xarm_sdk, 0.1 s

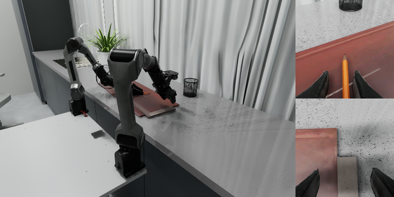R 312 -165 65, 52 -5 -85, -9 -100 1, 60. L 321 95 23, 81 -49 -32, -54 -84 -6, 29. Camera -288 -780 430, 55 73 -39, 80 -60 0
right.set_servo_cartesian([312.4, -164.7, 64.7, 179.6, -31.6, -4.8])
right.set_gripper_position(512)
left.set_servo_cartesian([320.9, 95.0, 22.6, -169.9, -71.2, -42.2])
left.set_gripper_position(250)

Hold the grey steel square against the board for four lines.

right.set_servo_cartesian([297.3, -165.2, 119.9, 179.5, -32.3, -4.6])
right.set_gripper_position(516)
left.set_servo_cartesian([319.3, 96.0, 71.8, -167.3, -73.6, -44.6])
left.set_gripper_position(510)
